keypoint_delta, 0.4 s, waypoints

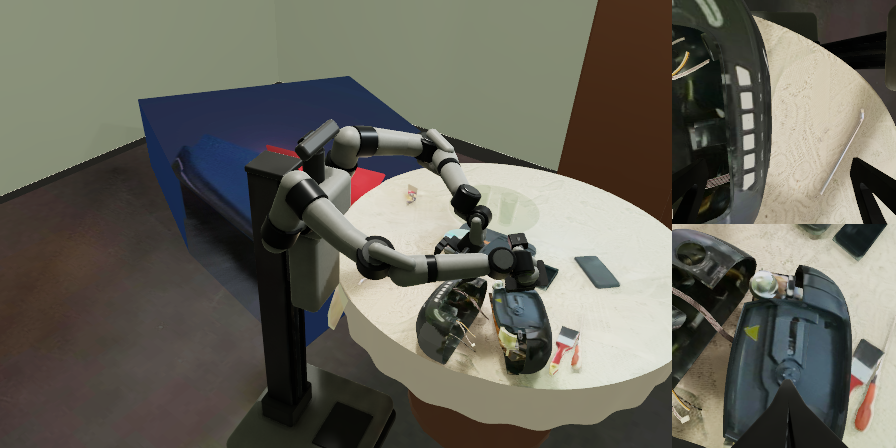R 478 1017 1208, 11 82 56, 99 -15 2, 0. L 304 1049 1295, -49 87 3, -75 -44 49, 89. Base. Camera 1241, 0 56 83, 100 0 0

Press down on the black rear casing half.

R504509490503501499503501499 L505509496500499499493499507 B500500500
